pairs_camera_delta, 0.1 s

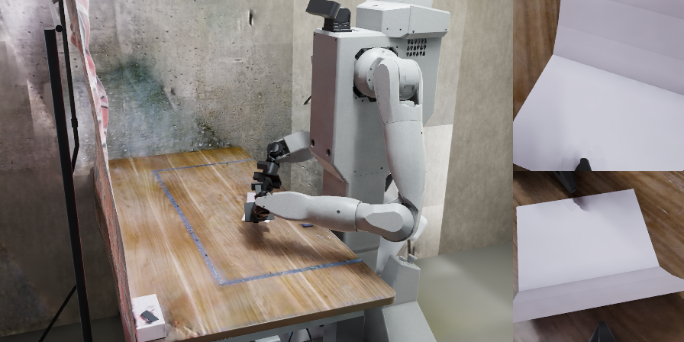R 21 99 2141, -28 83 -49, -93 -11 34, 0. L -1 163 2028, -12 27 96, 99 -5 14, 0. Camera 873, 0 -94 -34

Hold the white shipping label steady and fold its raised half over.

R: position x=-1 y=+0 z=+2 rotation rx=+0.2 ry=+0.3 rz=+0.2 | L: position x=+0 y=+0 z=+0 rotation rx=+0.0 ry=-0.1 rz=+0.0
